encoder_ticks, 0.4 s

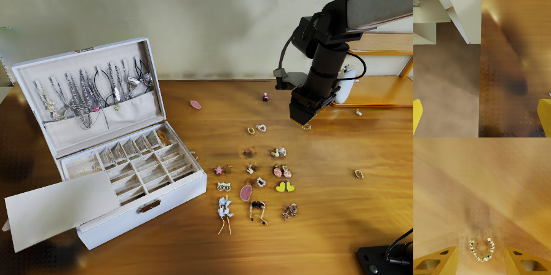R joints 13 112 77 -56 1 -24, 343 -318 31, 0 0 -100, 61 -79 0, 37. L joints 13 77 98 -84 7 12, 270 445 304, 46 -1 -89, 0 -100 1, 94. Camera -119 -15 453, 69 -10 -71, -9 -99 4
2199,3321,2924,1415,2054,1776,37,2201,2919,3158,1087,2127,2182,94

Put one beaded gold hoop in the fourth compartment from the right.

2195,3334,2906,1441,2052,1796,37,2201,2919,3158,1087,2127,2182,94
